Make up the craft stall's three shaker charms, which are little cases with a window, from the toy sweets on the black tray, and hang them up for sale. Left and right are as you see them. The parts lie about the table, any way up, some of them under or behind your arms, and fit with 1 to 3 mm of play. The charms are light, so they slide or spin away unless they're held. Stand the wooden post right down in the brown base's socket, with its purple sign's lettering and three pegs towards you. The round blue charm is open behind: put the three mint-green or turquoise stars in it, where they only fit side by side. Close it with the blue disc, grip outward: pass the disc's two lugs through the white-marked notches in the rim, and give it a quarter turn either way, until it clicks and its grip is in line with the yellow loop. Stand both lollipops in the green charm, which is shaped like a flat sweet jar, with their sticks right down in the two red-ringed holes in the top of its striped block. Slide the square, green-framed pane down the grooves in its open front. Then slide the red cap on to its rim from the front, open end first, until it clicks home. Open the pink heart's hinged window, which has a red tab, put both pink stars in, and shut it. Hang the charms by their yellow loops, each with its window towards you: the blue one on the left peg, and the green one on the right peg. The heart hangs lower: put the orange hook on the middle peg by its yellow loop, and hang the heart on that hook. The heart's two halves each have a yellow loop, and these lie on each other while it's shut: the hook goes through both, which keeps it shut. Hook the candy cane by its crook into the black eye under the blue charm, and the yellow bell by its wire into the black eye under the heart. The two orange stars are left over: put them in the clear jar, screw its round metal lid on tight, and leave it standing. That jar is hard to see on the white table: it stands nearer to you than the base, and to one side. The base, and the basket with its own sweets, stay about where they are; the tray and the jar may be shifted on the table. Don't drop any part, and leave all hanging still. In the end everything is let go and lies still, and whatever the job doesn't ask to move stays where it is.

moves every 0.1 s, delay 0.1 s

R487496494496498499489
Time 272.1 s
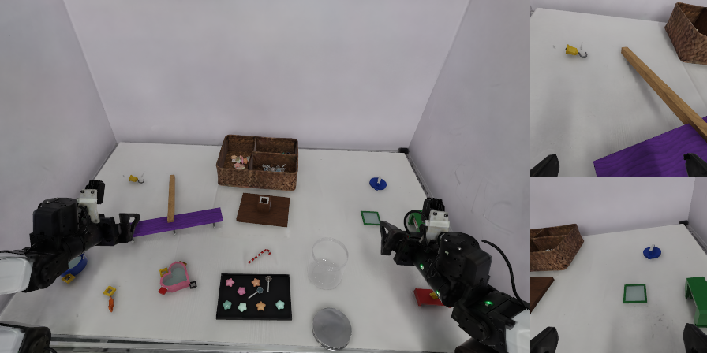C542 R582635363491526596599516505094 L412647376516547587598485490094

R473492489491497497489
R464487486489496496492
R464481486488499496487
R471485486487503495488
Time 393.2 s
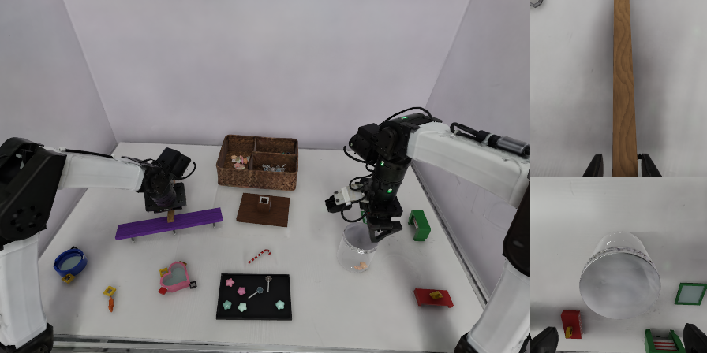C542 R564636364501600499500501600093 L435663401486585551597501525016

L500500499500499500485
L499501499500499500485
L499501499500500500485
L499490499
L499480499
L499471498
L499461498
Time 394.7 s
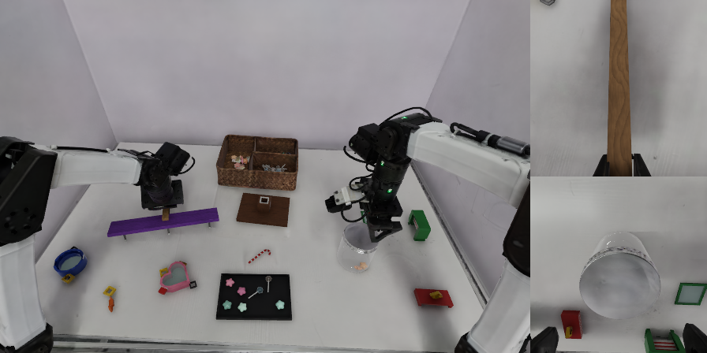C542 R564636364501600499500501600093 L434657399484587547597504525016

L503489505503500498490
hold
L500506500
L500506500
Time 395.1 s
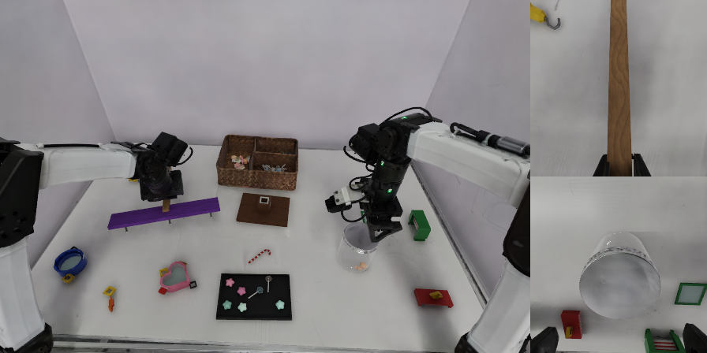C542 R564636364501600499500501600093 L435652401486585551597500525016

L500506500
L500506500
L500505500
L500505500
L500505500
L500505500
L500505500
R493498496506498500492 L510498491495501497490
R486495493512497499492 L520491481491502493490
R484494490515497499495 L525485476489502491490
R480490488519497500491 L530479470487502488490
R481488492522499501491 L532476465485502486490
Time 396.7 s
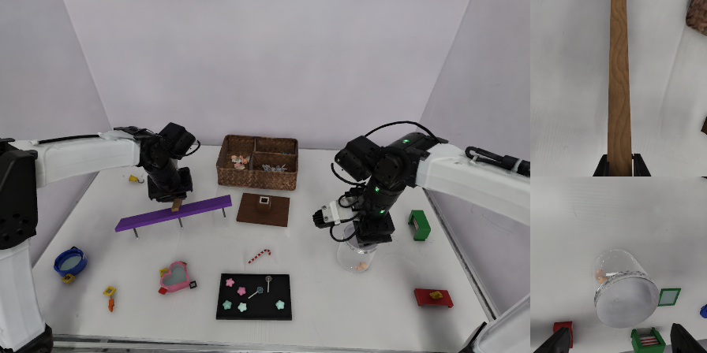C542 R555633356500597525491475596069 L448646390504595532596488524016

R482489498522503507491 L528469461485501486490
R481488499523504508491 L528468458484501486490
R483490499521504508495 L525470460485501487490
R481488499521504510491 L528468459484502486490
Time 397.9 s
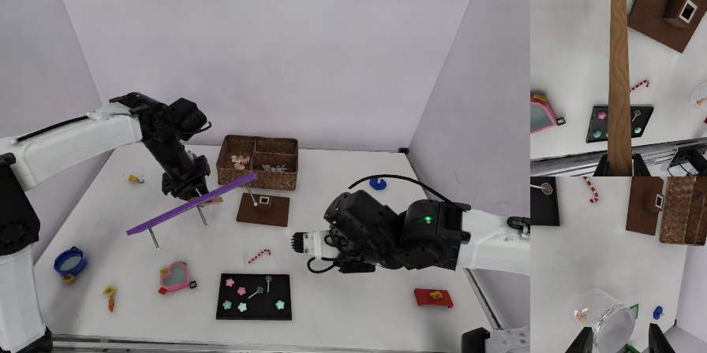C542 R539628347480574564498434575038 L470627369537593500589464527016

R480482498517506521493 L529474457480502486490
R479480498516506523493 L530473456479502485490
R482481499515506522500 L527474459480502487490
R481480497514506523500 L529473458479503486490
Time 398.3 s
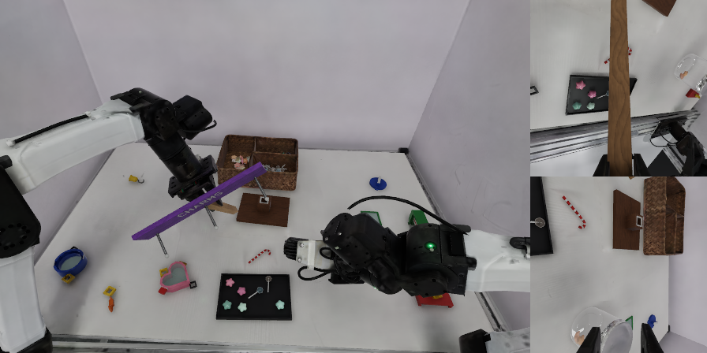C542 R533626343471563572507426567028 L478621360548587488585457531016

R481479497514506525500 L530471457478503485490
R482480497512506524500 L528474460479503486490
R483479496511506526500 L529473458478503486490
R482477496511506528500 L531470457478503485490
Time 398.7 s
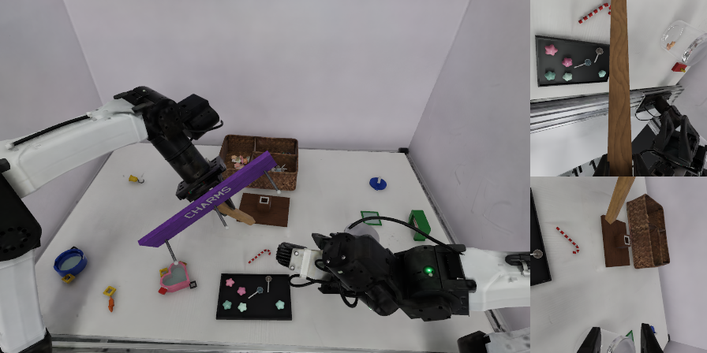C542 R527624341463551578518422560028 L486615352557579476580452535016

R484479496509505526500 L529470462480503486490
R483480494508505527500 L531467462480503484490
R484480495507505527500 L530466463480503484490
R485483494506505526500 L528466465481503484490
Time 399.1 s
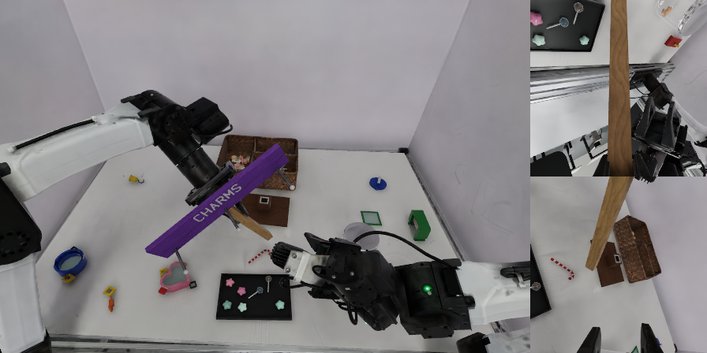C542 R521620337455536582535423554028 L495610343565567464575449542016

R490488497504505520500 L520472471484503487490
R490486497503505522500 L511478477488503490490
R489486496503505523500 L504484483490502493490
R488487493503504524500 L500487484492502495490
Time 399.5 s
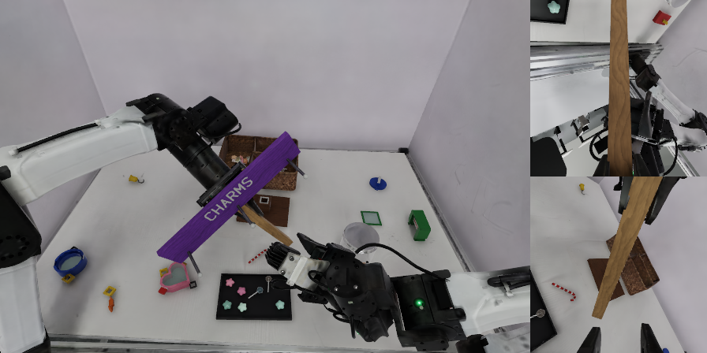C542 R517618336451527583547428551028 L500606340570559459571447546016

R492490495502503519500 L499488484493503496490
R495488497501503519500 L498488484493503496490
R497488498500503518500 L498487485494503496490
R496490496500503517500 L498489487496502497490
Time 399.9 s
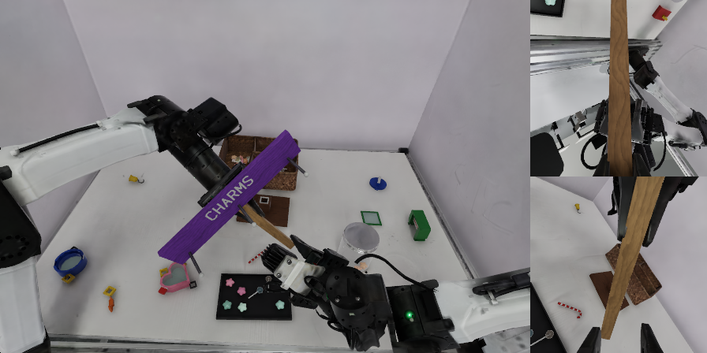C542 R514615334449519584556434550028 L501605338571556456571448548016

R495494495500503516500 L498490491498502497490
R496494495500503516500 L499494495
R497494496500503516500
R500494498500502513500 L500503501
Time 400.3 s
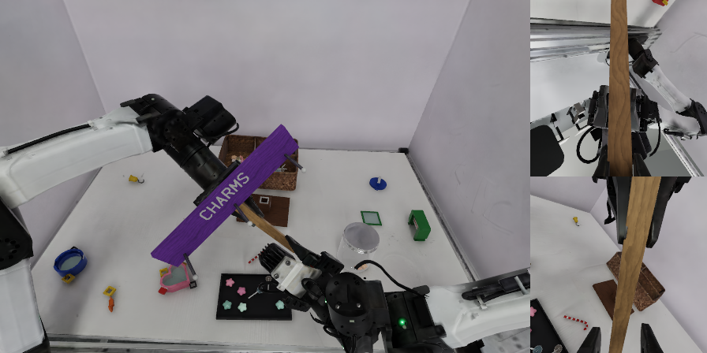C542 R511615332447515584562439549028 L500601336572552454570446547016

R502494499499502511500 L500504502
R504496500499502508500 L500504502
R504497500499502507500 L500504502
R504497500500502506500 L500504502
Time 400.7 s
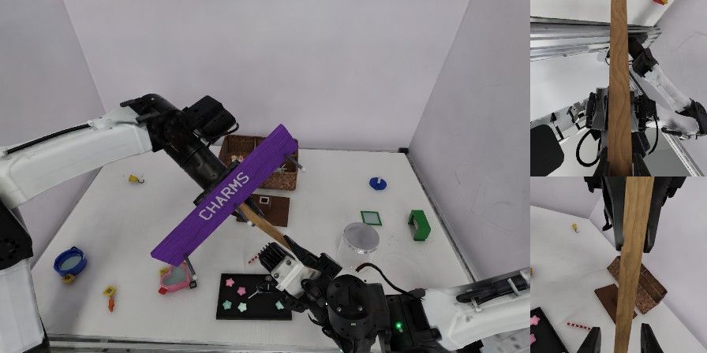C542 R510614332447513584564441549028 L500601336572552454570446547016

R504497500500502506500 L500504502
R504498499500502505500 L500504502
R503499499500501504500 L500504502
L500504502
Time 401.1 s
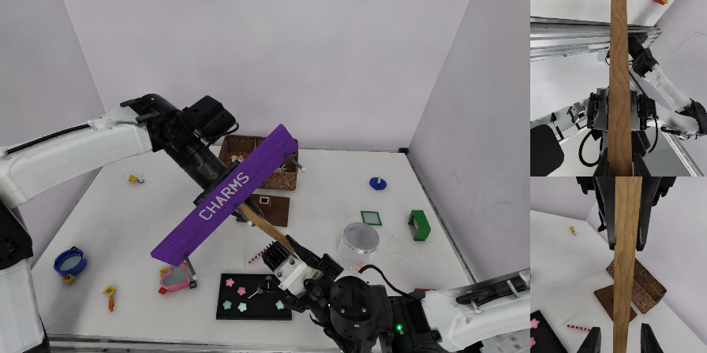C542 R511613332448511585567444548028 L500601336572552454570446547016

L500504502
L500504502
L500503502
L500503501
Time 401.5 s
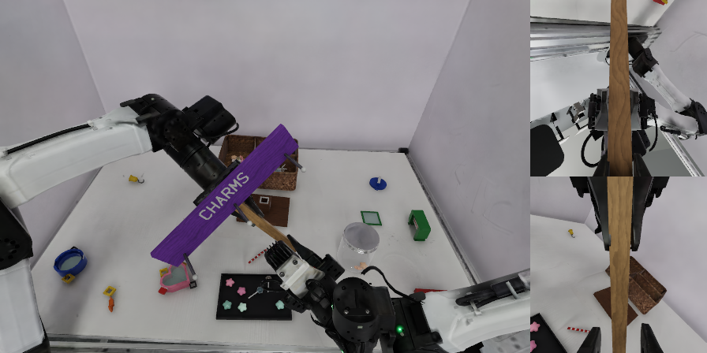C542 R511613332448509585569446548028 L500601335572552454570446547016

L500503501
L501503501
L501503502
L501503501
L500502502
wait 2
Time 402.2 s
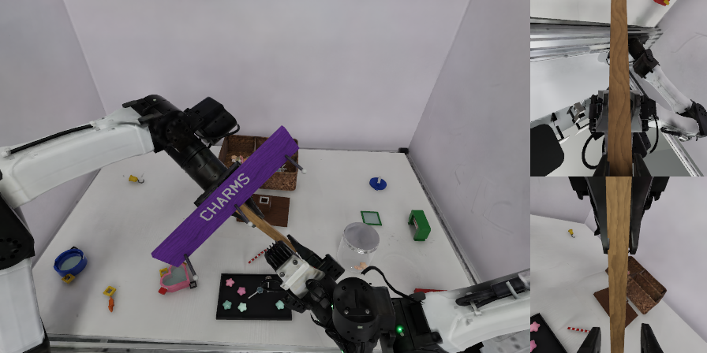C542 R511613332448509585569446548028 L500602336571553454570447547016

hold
R498501505
R496502508
R495502510500500501500
R494502509
R493500509
R492498509
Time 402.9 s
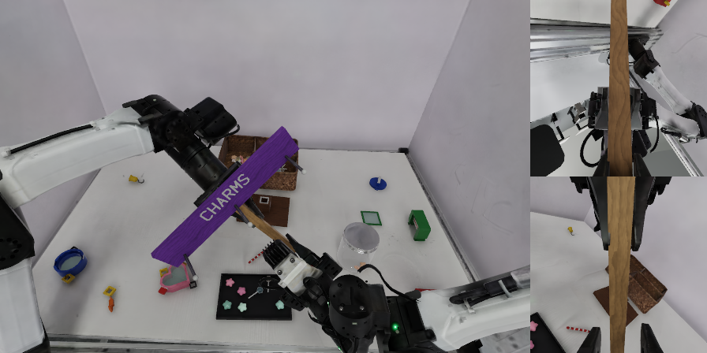C542 R511615334448510585568445548028 L500602336571553454570447547016

R491497510501499503500
R491496510501498503500
R492494507501498503500
R493492504501498503500
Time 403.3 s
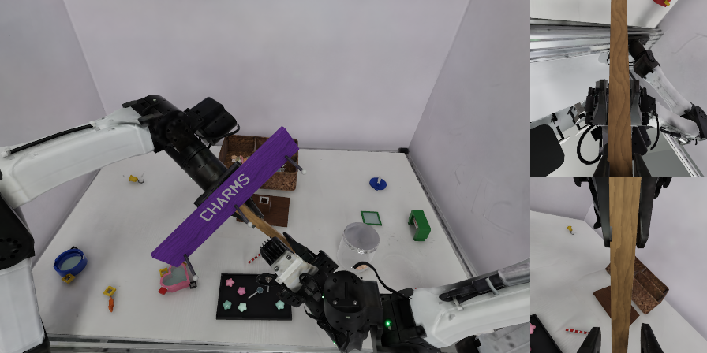C542 R510616336448510585568445548028 L500602336571553454570447547016

R494492502501499503500
R494493502
R495493502
R495493502
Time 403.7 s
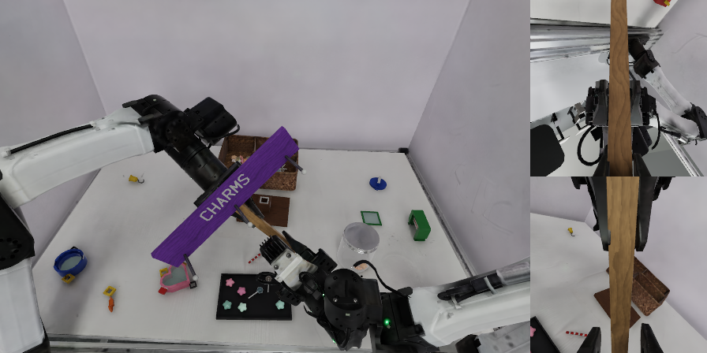C542 R509616336448510585569446549028 L500602336571553454570447547016

R496492502
R496492502
R497493502
R498496501
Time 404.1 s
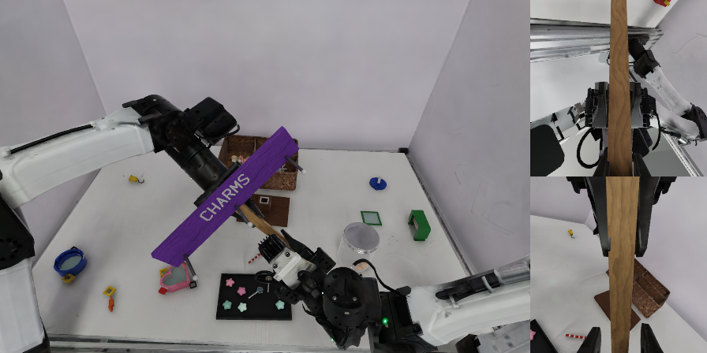C542 R508615337447509585569447548028 L500602336571553454570447547016

hold
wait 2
R499501502
R497501504
R496501505
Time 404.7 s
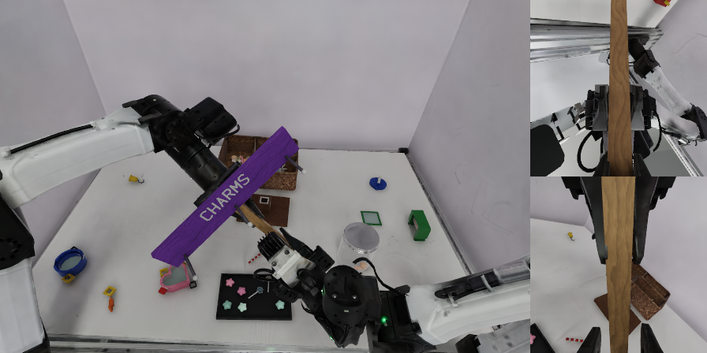C542 R508615337447508585569447548028 L500602336571553454570447547016

R495500506
R495500506
R496500506
R496500506
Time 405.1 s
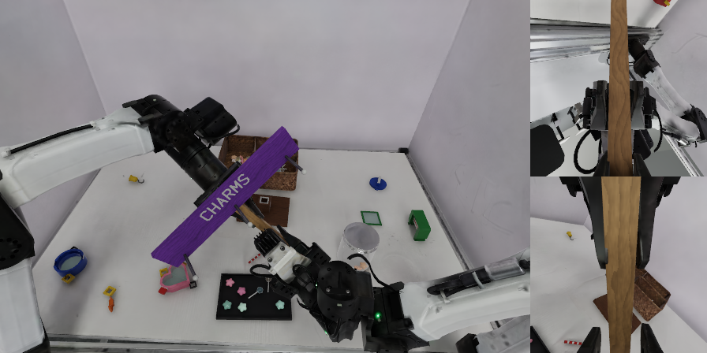C542 R507615339448509585569447548028 L500602336571553454570447547016

R495499505
R495499506
R495499506
R497499504
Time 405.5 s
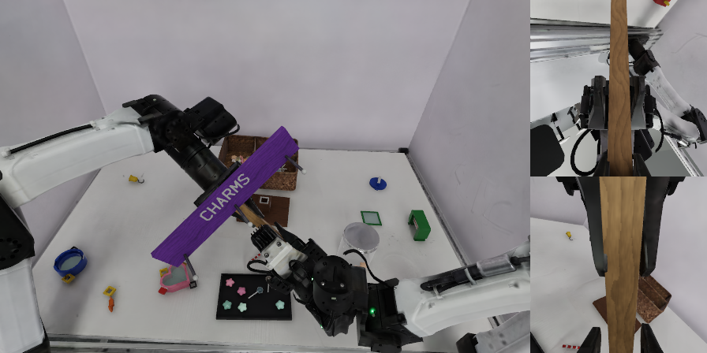C542 R505615341448509585569447548028 L500602336571553454570447547016

R498499501
R499498499
R499498499
hold
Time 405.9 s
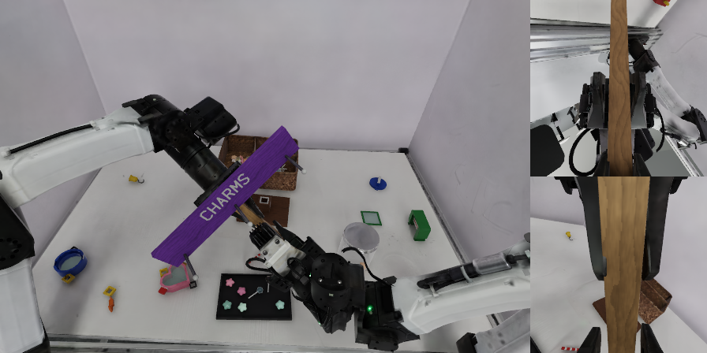C542 R505615342448509585569447548028 L500602336571553454570447547016

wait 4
R500500499501499500473
R500500500501499500473
R499501499500499500485
R499501499500499500485
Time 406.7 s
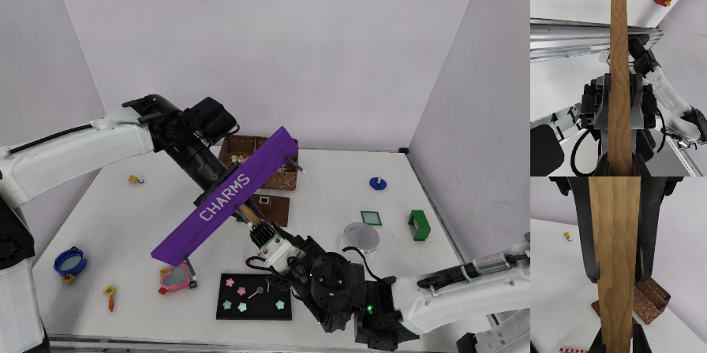C542 R505615342448508585570447548016 L500602336571553454570447547016

R499501499500499500485
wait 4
L501500500500500500514
L501500500500500500512
L501500500500500500511
R502499501
R503499501
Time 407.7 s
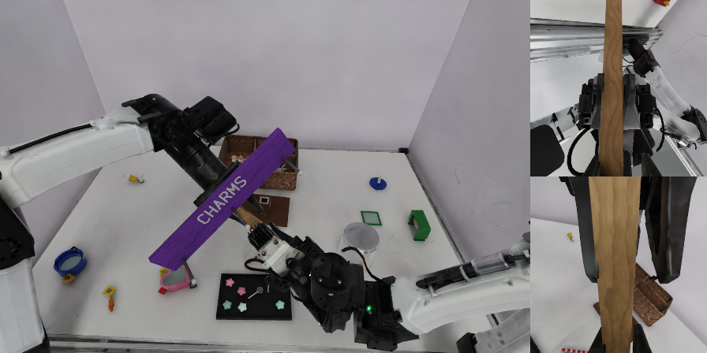C542 R504615342447509584568446549016 L500602336571553454570447547028

R503499501
R503499501
R503499501
R503499501
R502500500
R502500500
hold
R502499501
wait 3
L491495506
L484490511
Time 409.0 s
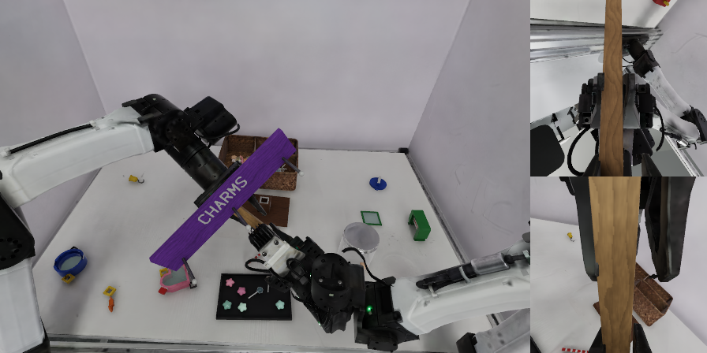C542 R505615342447508584569446549016 L500602336571553454570447547028

L479487513500499500500
L480488511
R499501499 L474485510
R498501498 L470482509
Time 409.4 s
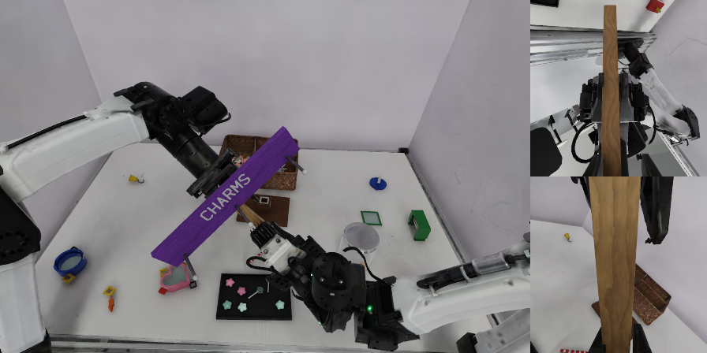C542 R505615342448508585570447548016 L496599341573553457568445548028

R498501499 L474486504497503502500
L480495499496503503500
L488503490495503504500
L493505487495503503500
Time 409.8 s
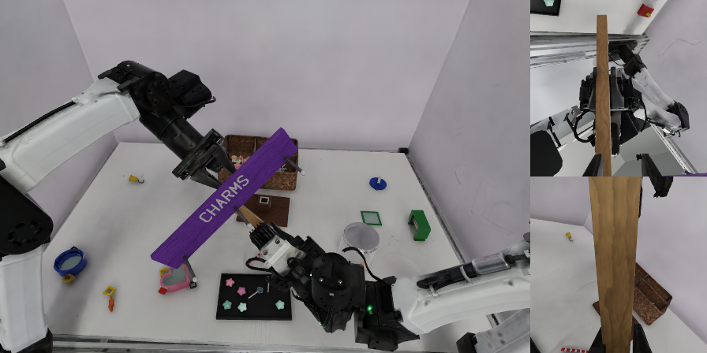C542 R505615342447508584569447549016 L490594346574553458568444548028

L495502489496502502500
L495502490496502502500
L496502491497502502500
L497502493497502502500
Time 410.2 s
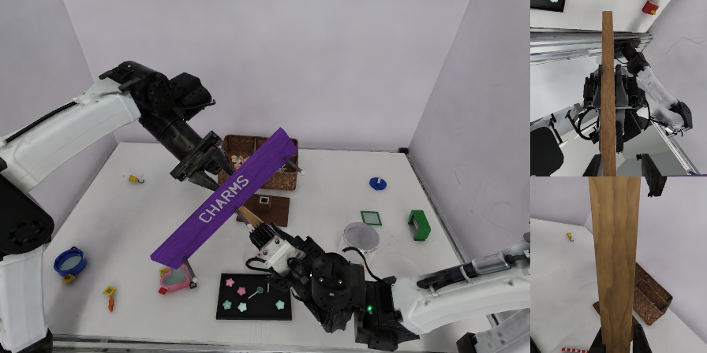C542 R505615342447508584569447549016 L490594345573553457569445548028

L498502495
L499501497
hold
hold
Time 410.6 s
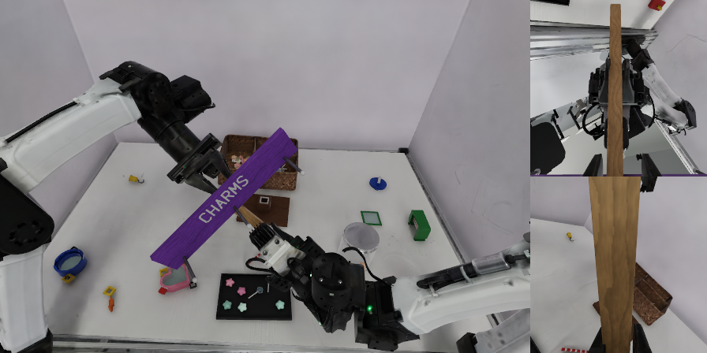C542 R505615342447508584569446549016 L489594343571553455570447548028

L501501501
L501501501
L501501501
L501501501
L501501502
L501501501
hold
L487503502506502496500
L474505502512504492500
L468509507518506488500
L468502512525507484500
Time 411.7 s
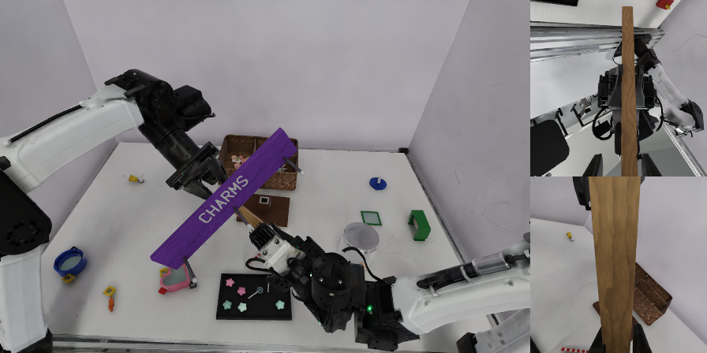C542 R505615342447509584569446549016 L485600343570553452572447545028

L474498515530509481500
L479502515530510481500
L482507517530510482500
L484509519530510482500
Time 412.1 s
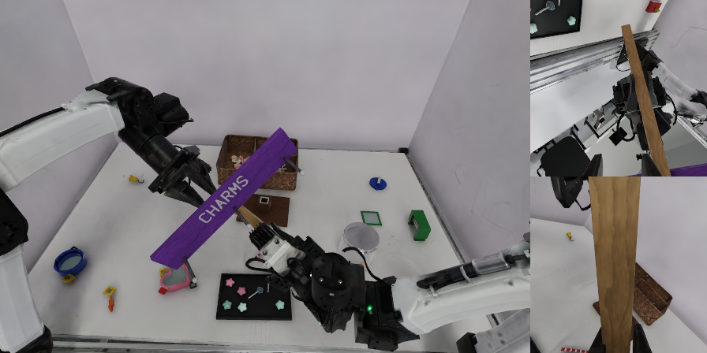C542 R505615342447508584569446549016 L478603347574553458566431530028

L485508520531510482500
L486507521532510483500
L487507521532510483500
L488508522532510484500
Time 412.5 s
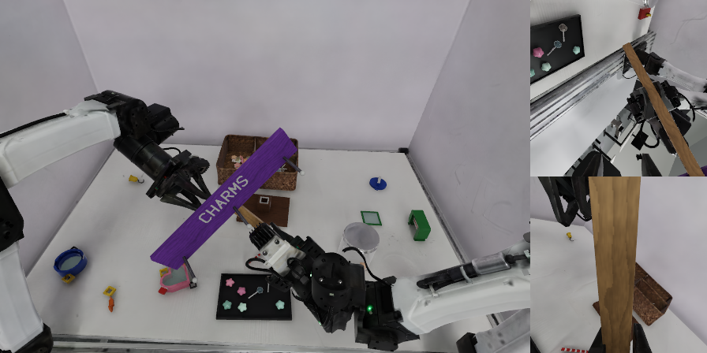C542 R505615342447508584569446549016 L473611353577552463557418505028

L490509523532509484500
L491511524532509485500
R500502515500504504490 L492512524531508486500
R500505529499509508490 L493511524529508487500
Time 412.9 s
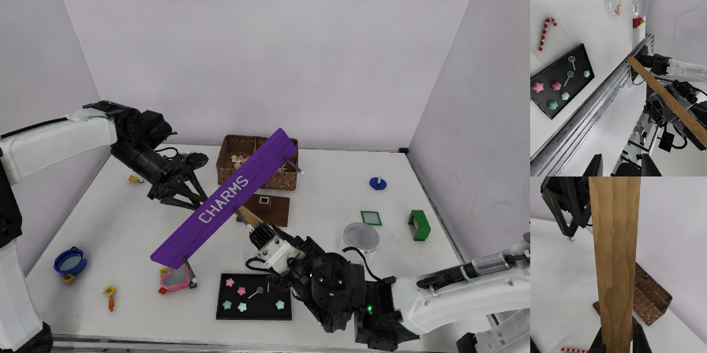C542 R505615342447508584569446549016 L470617359580551469547414481028

R500506537499511509490 L495508522525507489500
R500505542499513512490 L496510522524507490500
R501500543500513516490 L496515522522506491500
R500496540500512517490 L496517521520505492500
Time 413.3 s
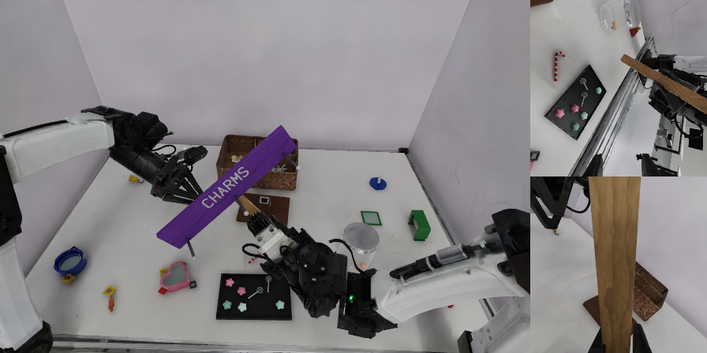C542 R504620354457507590576450541016 L469620364583550474538417460028

R502497542500513518490 L496518523520505492500
R502498543500514518490 L497517524522505492500
R502498540500513517490 L498515523520505492500
R503501542500514516490 L498517523521505493500
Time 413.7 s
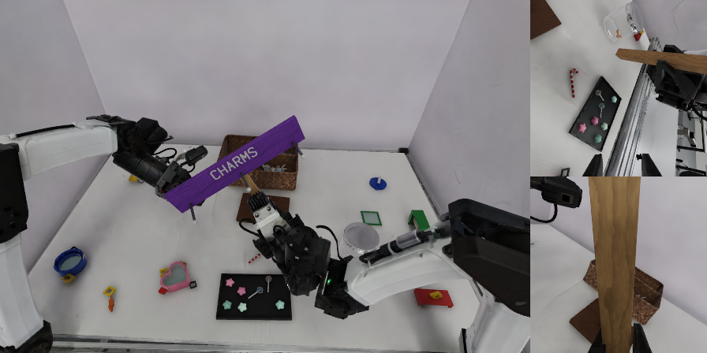C542 R503622366466504594585459532016 L469625368584549477532421447028

R504503542499514516490 L498517525521505493500
R504502539499513515490 L498517523520505493500
R504505541499514515490 L498518525521505493500
R505507542499514514490 L498519525522505493500
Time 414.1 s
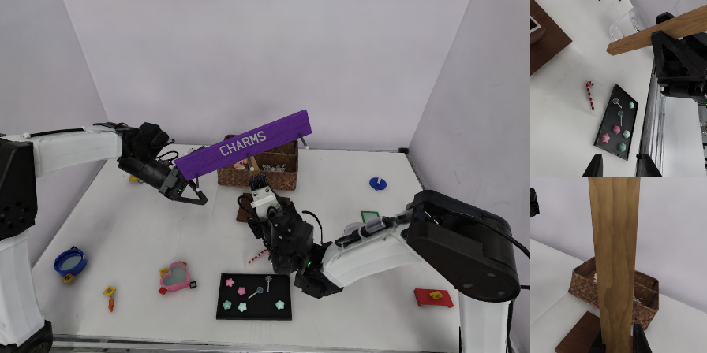C542 R503623380480501598594471519016 L469631374586548481524431432028

R504507540499514513490 L499517524521505494500
R505510541499514512490 L499517525521505494500
R506511542498514512490 L500517526522505494500
R504512539498513510490 L500516526521504494500
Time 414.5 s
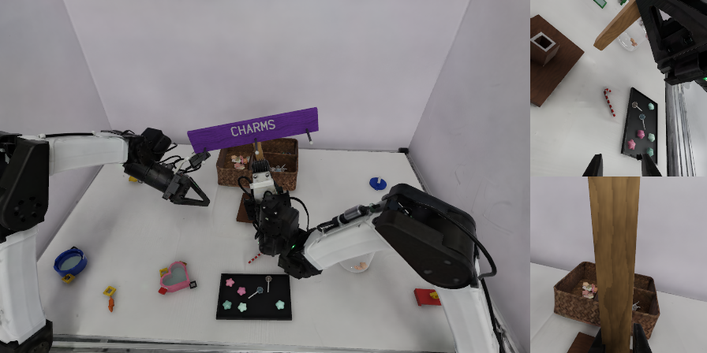C542 R503624393493498600599485506016 L469638379587548484517442421028

R505515541497514510490 L501516527522504494500
R505517542496514509490 L501517528523504494500
R504517539496513508490 L501516526521504495500
R506516525495509504490 L502521530523504495500
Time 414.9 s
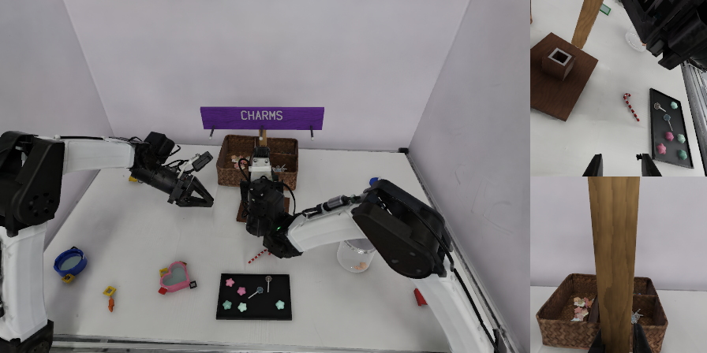C542 R502625406506498600600498494016 L470644385588546488511456411028

R507515512495506500490 L504523534526505494500
R505513503496503498490 L508525538529506494500
R502509501497502498490 L510523539529506494500
R501507501498501498490 L510512536526505495500
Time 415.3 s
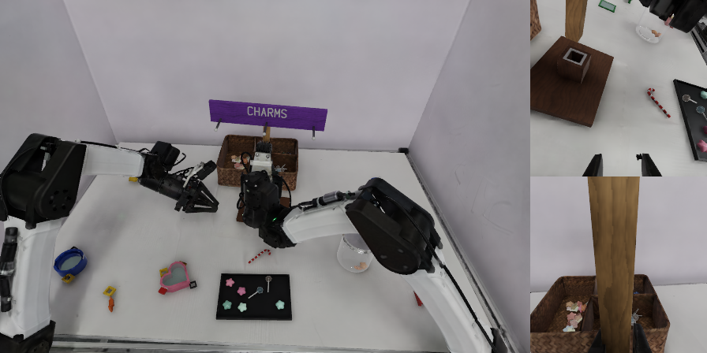C542 R504627409511500599599500489016 L472654390588546490506468405028

R501507501498501498490 L512502535524503495500
R501507501498501498490 L512496532521502496500
R500506501 L511496530519501496500
R500504500 L511498526516501497500
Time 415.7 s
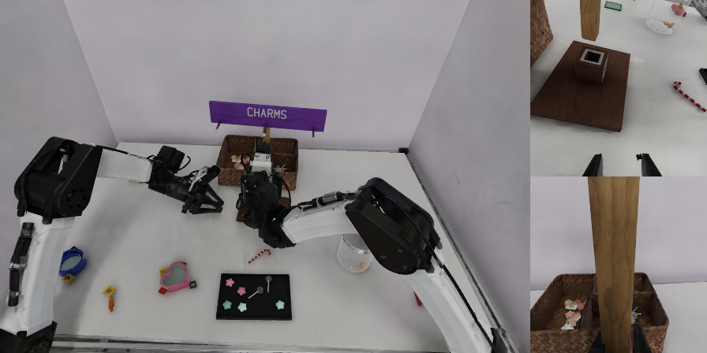C542 R504629409511502599599499489016 L474659398590543494501485401028

L510499522513501498500
L509498521512501499500
R500498500 L508496520512500499500
L507496519511500499500
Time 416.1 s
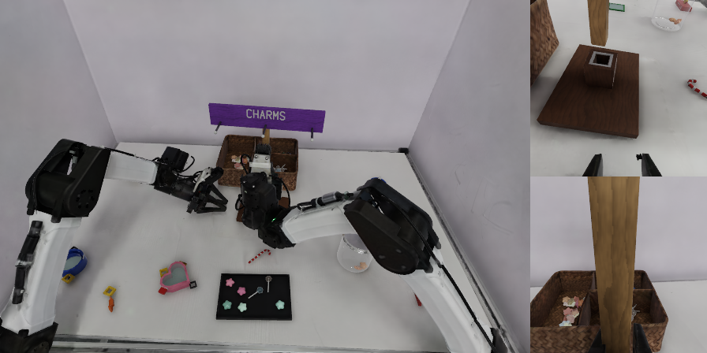C542 R504629409512502599599498488016 L476661400590543495499490401028

L507497519511500499500
L506497519510499500500
L505496516509499500500
L503493514508499500500
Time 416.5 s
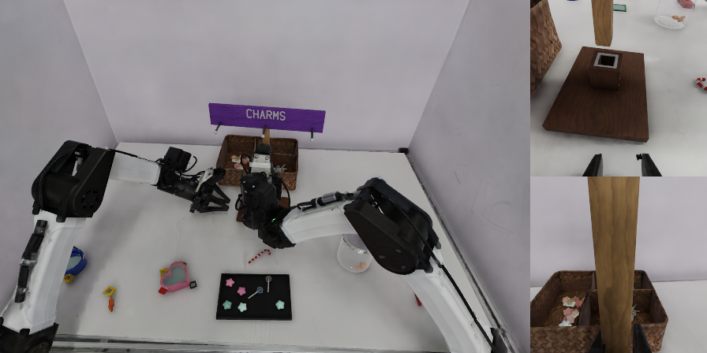C542 R504629409512502599599498488016 L478663402591542495498493400028

L502492514508499500500
L502493514507498500500
L502493514507498500500
L501494512506498500500
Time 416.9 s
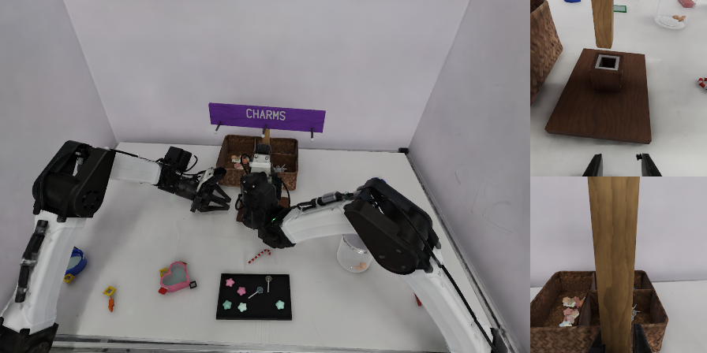C542 R504629409512502599599498488016 L478662403591542497498496400028

L500496509504499501500
L500499505
L499501502
L499503498
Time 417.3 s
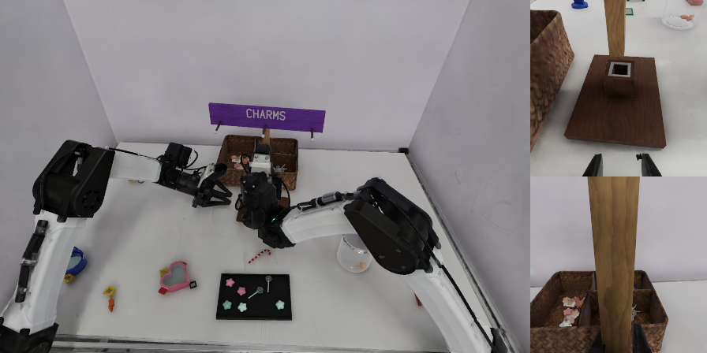C542 R504629409512502599599498488016 L479660406591542500499501400028

L499504497
L499503497
L499503497
L499502497
L499502498
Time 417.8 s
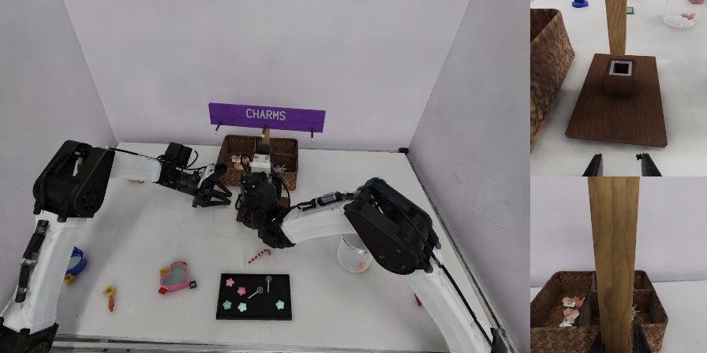C542 R504629409512502599599498488016 L479661406590543499499501400028

L499501498
hold
hold
hold
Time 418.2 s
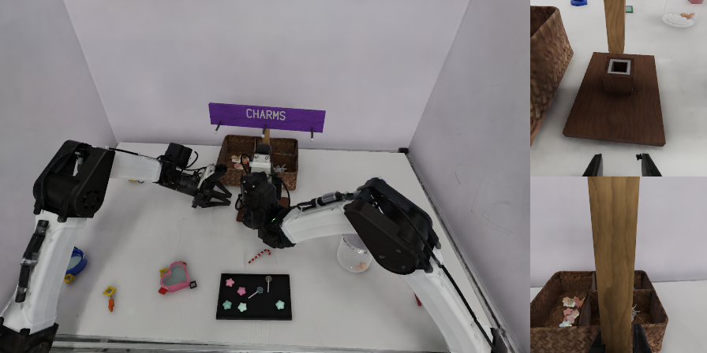C542 R504629409512502599599498488016 L479661406590543499499500400028

R499502498
R498505497
R497508496500499501490
R498509497
R499513497
R498516496
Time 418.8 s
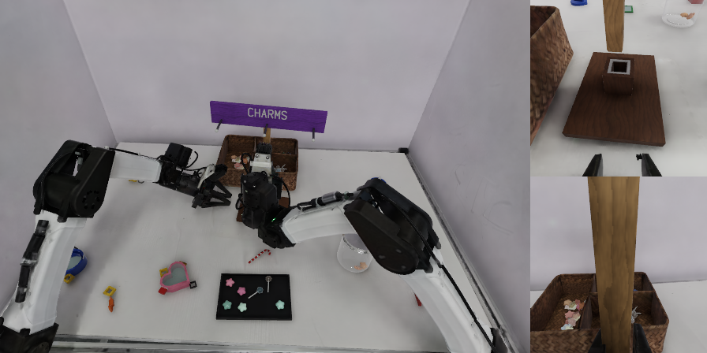C542 R504628409512501599599501488016 L479661406590543499499500400028

R498520496
R498519496
R499517496
R499514496
